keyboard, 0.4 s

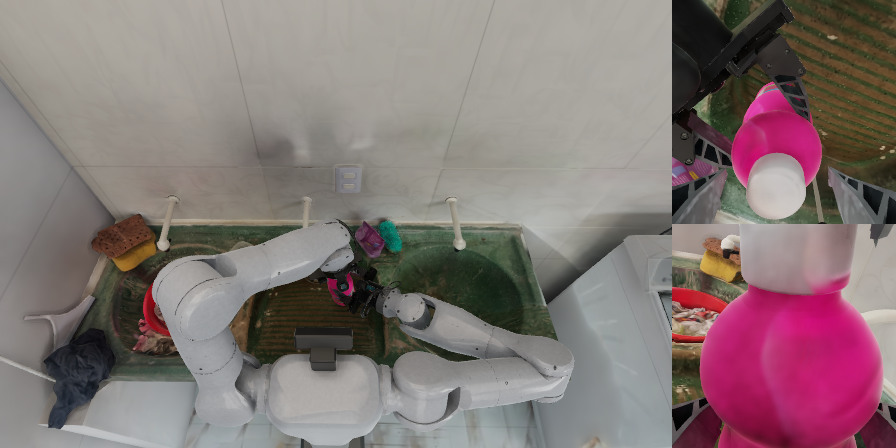R 3 1047 523, -78 30 55, 50 -24 83, 59. L -5 962 499, 7 97 22, -93 15 -35, 55. Camera 1237, -1 82 57, 100 1 0

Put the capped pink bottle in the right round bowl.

R> d14 r6 w2 e1 j1 x41 L> a49 r56 s10
